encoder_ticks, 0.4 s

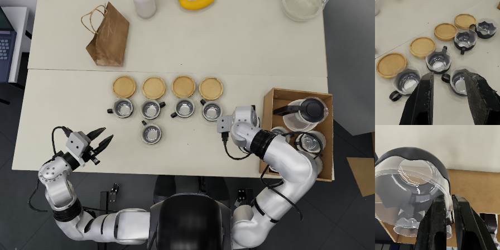R joints -124 -56 115 -14 33 60 72, 265 -185 149, -5 -32 -95, 100 -1 -5, 4. L joints 7 60 57 -25 -38 58 -71, 232 251 213, 69 -58 -44, -64 -77 1, 26. Camera 142 1 896, 18 2 -98, 3 -100 -1
633,1411,3356,1894,2427,2730,2872,4,2127,2731,2693,1767,1615,2707,1238,26

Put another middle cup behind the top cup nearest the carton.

723,1593,3252,1992,2486,2839,2794,0,2127,2731,2693,1767,1615,2707,1238,27
